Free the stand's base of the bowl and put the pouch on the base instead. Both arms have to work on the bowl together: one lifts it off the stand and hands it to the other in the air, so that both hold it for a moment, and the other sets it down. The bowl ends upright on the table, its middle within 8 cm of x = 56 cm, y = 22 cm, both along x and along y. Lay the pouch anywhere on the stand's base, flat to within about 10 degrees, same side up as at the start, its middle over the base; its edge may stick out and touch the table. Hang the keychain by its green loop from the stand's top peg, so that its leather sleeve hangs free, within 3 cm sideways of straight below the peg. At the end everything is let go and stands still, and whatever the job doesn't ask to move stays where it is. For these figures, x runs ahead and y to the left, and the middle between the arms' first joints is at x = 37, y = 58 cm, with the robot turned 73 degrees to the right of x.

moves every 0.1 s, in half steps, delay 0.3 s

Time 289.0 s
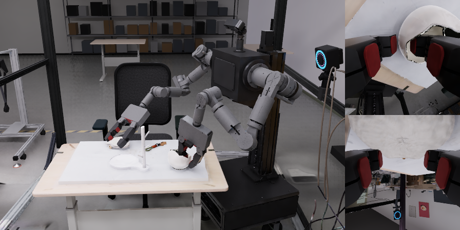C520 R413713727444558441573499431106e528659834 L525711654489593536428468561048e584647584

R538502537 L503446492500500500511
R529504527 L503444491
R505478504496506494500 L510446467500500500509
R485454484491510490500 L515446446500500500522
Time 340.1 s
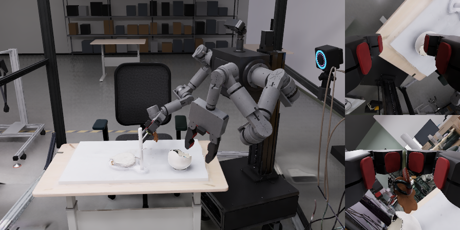C520 R472670661494479402432573489002e531665802 L536676615489593536428467561106e592622556

R501498503
hold
hold
hold
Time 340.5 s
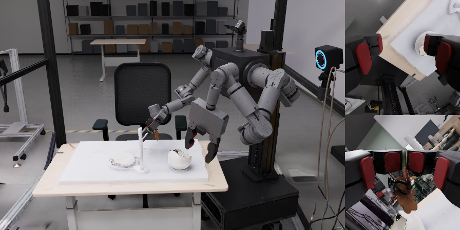C520 R473668663494479402432573489002e533666804 L536676615489593536428467561106e592622556

R499500496
R498498489
R499496485
R499494485
R498496489
R499496491
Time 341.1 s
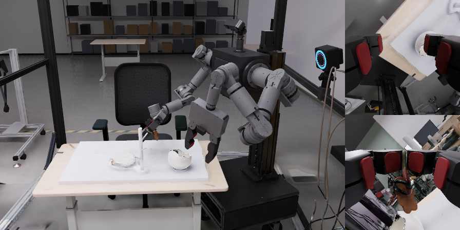C520 R472669662494480402432573489002e533666804 L536676615489593536428467561106e592622556

R499498491
R499500491
R499498496
hold
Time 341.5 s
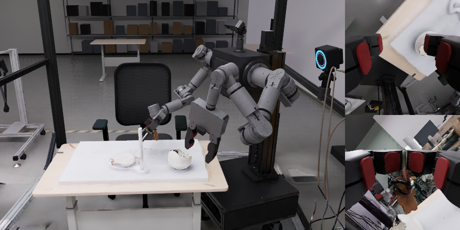C520 R471668660494480402432573489002e533666802 L536676615489593536428467561106e592622556

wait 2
R500502494
R500504489
R499504491
R496504494
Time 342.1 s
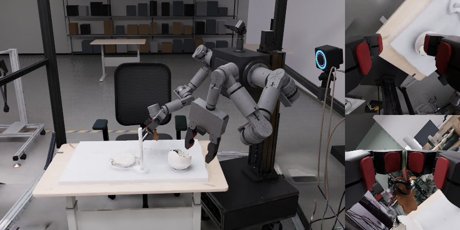C520 R471668659493479402432573489002e532665801 L536676615489593536428467561106e592622556

R496504494
R498502495
hold
hold
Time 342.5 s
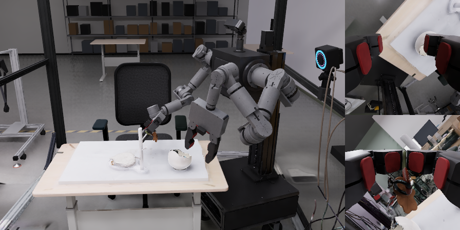C520 R470669657493480402432573490002e531665800 L536676615489593536428467561106e592622556

hold
hold
R497504497
R494506494
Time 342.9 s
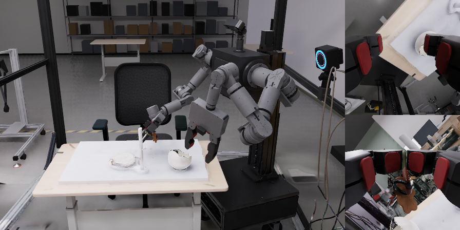C520 R470670657493480402432573490002e530664798 L536676615489593536428467561106e592622556

R494508494
R494506494
R493506495
R493504495
R495504496
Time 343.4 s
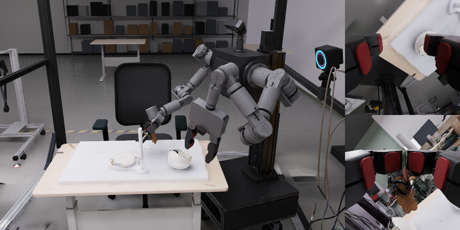C520 R469671656493480402432573490002e529663796 L536676615489593536428467561106e592622556

R497504497
hold
hold
hold
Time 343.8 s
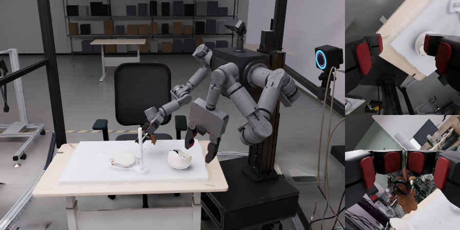C520 R468672655494480402432573489002e527662794 L536676615489593536428467561106e592622556

hold
R499502502
R499504504
R497504503
R496506501
R499504504
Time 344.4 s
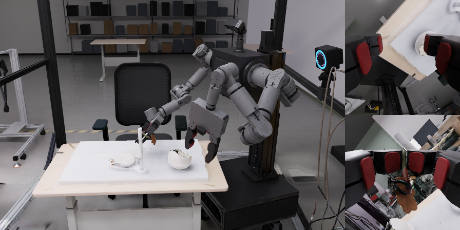C520 R468672655494479402432573489002e526661794 L536676615489593536428467561106e592622556

R502500507
R503500510
R505502510
R504504512
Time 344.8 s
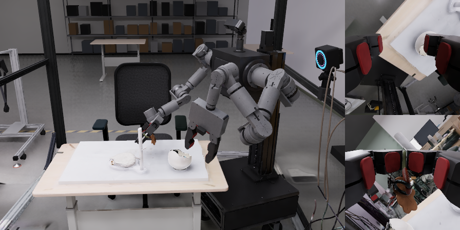C520 R468672655494479402432573488002e526661793 L536676615489593536428467561106e592622556

R505502510
R502502505
hold
hold
